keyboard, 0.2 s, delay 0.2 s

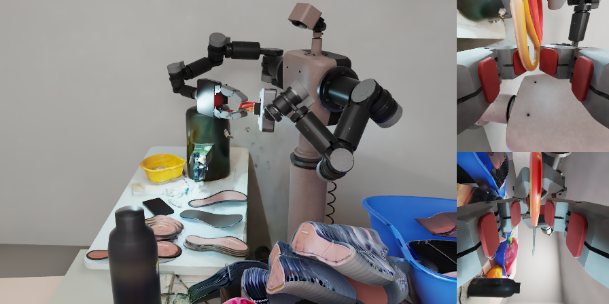R 57 456 1749, 66 0 -75, 0 -100 0, 43. L 132 457 1750, -1 22 98, 9 -97 22, 11. Camera 889, 0 34 94, 100 0 0

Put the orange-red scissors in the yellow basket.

R> d1 x31 L> x1
